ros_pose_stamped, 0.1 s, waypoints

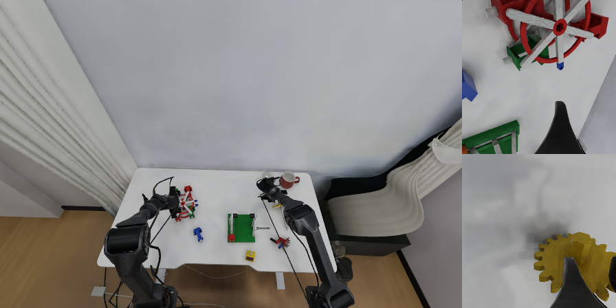R 478 -220 95, 12 -46 -88, 3 -88 47, 30. L 400 301 203, 50 -20 -84, 87 13 48, 51. Camera -63 62 1103, 66 -1 -75, 1 -100 2
right_pose: {position: {x: 0.4776, y: -0.2205, z: 0.0949}, orientation: {x: 0.969, y: 0.030, z: 0.057, w: 0.239}}
right_gripper: {position: 0.0301}
left_pose: {position: {x: 0.3998, y: 0.3012, z: 0.2030}, orientation: {x: 0.653, y: 0.704, z: 0.100, w: 0.260}}
left_gripper: {position: 0.0511}

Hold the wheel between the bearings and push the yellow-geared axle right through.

right_pose: {position: {x: 0.4772, y: -0.2233, z: 0.0977}, orientation: {x: 0.969, y: 0.023, z: 0.054, w: 0.242}}
right_gripper: {position: 0.0299}
left_pose: {position: {x: 0.4152, y: 0.3373, z: 0.2009}, orientation: {x: 0.633, y: 0.730, z: 0.046, w: 0.254}}
left_gripper: {position: 0.0516}
